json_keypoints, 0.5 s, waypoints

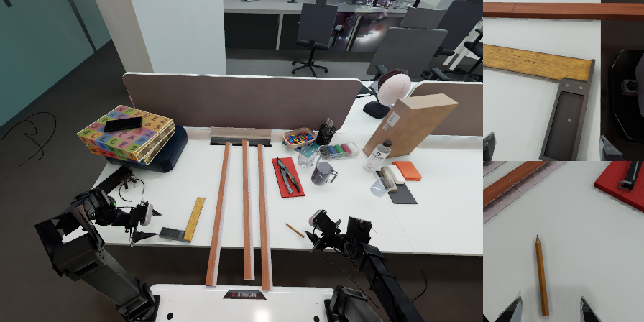R 247 -253 76, 59 49 -64, 66 -75 3, 39. L 246 322 90, 12 -75 -65, -99 -8 -10, 67. Camera -59 14 813, 66 0 -76, 2 -100 2
{"right": {"points": [175.5, -311.7, 152.6, 227.4, -231.0, 74.9, 265.8, -275.1, 76.7]}, "left": {"points": [230.8, 411.8, 167.9, 202.8, 318.4, 85.7, 288.8, 325.0, 94.5]}}

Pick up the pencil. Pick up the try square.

{"right": {"points": [190.6, -304.5, 147.7, 225.9, -224.0, 62.1, 264.4, -257.3, 61.9]}, "left": {"points": [253.4, 405.7, 163.3, 196.5, 328.7, 79.0, 282.0, 315.0, 78.4]}}
